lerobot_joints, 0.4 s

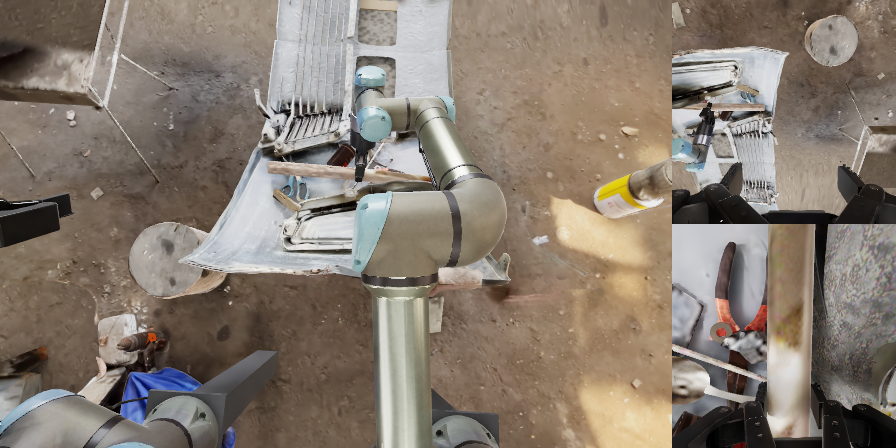R joints 96 -14 50 -98 -87 -82, 671 -61 671, -48 1 -88, -88 4 48, 42. L joints 71 -126 111 -102 -83 -15, 373 333 1332, 47 -2 -88, 2 100 -1, 88. Camera 286 -15 1715, 21 1 -98, 7 -100 0
{"right_j1.pos": 95.7, "right_j2.pos": -14.1, "right_j3.pos": 49.6, "right_j4.pos": -97.8, "right_j5.pos": -86.9, "right_j6.pos": -82.0, "right_grip.pos": 48, "left_j1.pos": 71.3, "left_j2.pos": -126.2, "left_j3.pos": 111.3, "left_j4.pos": -102.5, "left_j5.pos": -82.8, "left_j6.pos": -14.8, "left_grip.pos": 100}

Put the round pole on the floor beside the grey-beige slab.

{"right_j1.pos": 92.7, "right_j2.pos": -21.8, "right_j3.pos": 50.9, "right_j4.pos": -93.7, "right_j5.pos": -86.6, "right_j6.pos": -82.4, "right_grip.pos": 3, "left_j1.pos": 71.3, "left_j2.pos": -126.2, "left_j3.pos": 111.3, "left_j4.pos": -102.5, "left_j5.pos": -82.8, "left_j6.pos": -14.8, "left_grip.pos": 100}
